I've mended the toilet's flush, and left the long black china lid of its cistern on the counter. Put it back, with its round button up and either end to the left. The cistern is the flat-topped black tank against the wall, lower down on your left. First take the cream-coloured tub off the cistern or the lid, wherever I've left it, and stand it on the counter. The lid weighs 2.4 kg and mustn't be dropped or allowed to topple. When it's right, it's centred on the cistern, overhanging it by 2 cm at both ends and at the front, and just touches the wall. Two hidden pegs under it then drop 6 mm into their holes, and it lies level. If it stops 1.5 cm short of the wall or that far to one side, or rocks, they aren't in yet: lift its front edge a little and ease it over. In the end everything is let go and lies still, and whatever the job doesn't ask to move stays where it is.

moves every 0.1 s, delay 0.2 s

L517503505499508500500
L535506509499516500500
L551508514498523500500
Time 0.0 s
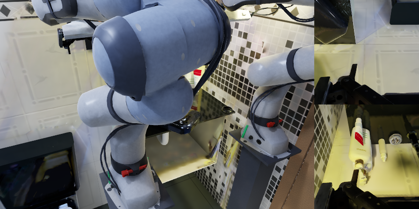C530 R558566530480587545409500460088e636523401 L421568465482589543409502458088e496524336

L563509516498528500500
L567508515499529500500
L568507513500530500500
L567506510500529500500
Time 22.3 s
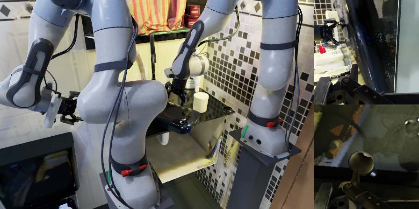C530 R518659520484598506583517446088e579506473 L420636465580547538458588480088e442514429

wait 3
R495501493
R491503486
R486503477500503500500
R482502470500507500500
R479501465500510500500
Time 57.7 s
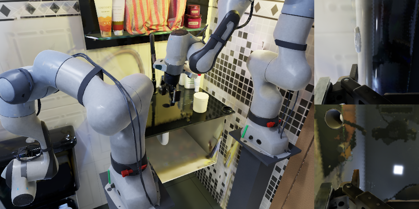C530 R508638491489598514544517412088e602499467 L329702464456516588508599486088e394577417

L525461467490502495500
L525450470489502494500
L524453476489501494500
L524459481489501494500
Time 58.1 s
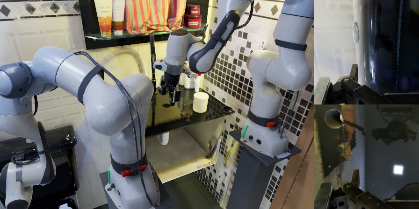C530 R508638491489598514544517412088e602499467 L332697453458522588509597480088e395569416

L522473489492501495500
L520484495495502496500e508469496
L517493498497502497500
L513498498497502498500
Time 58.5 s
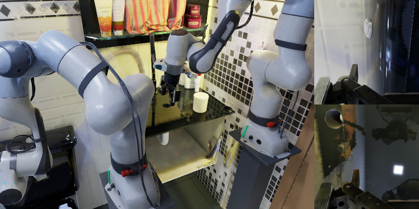C530 R508638491489598514544517412088e602499467 L335688449458530586513595473088e397557417

L511498498497502498500
L510498499498502499500
L508496499
L505494499
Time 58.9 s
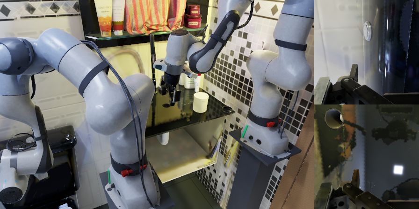C530 R508638491489598514544517412088e602499467 L337688449459532586514595471088e398555416

L502495499
L500496498
L499498498
hold
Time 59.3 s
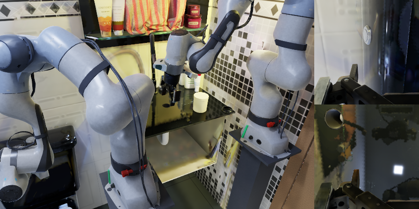C530 R508638491489598514544517412088e602499467 L338687449460533586515595471088e398553416

L499502499
L500502501
L500502501
L500502501
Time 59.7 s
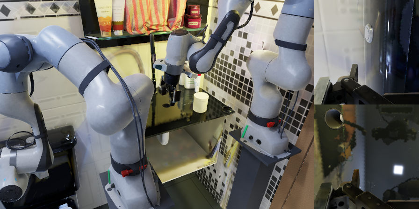C530 R508638491489598514544517412088e602499467 L338686448459532586514595471088e398552415

L500502500
L499502500
L499502500
L499502500
L499502500
L499502500
L499502500
L499502500
L499502500
L499502500
L499502500
L499502500
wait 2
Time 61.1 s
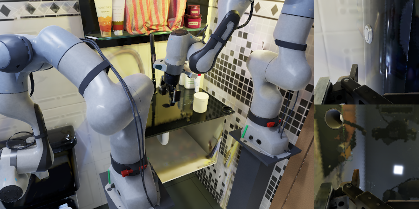C530 R508638491489598514544517412088e602499467 L338687448460532586514595471088e398553415

hold
hold
hold
hold
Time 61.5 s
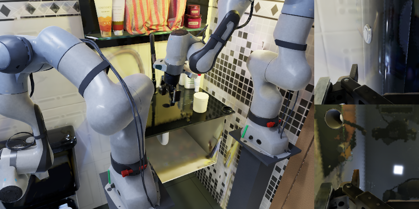C530 R508638491489598514544517412088e602499467 L338687448460532586514595471088e398553415

hold
hold
hold
hold
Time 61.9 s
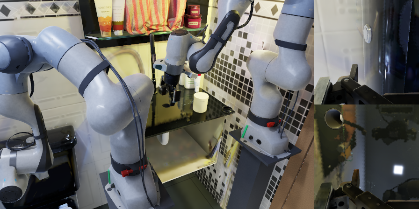C530 R508638491489598514544517412088e602499467 L338687448460532586514595471088e398553415

done
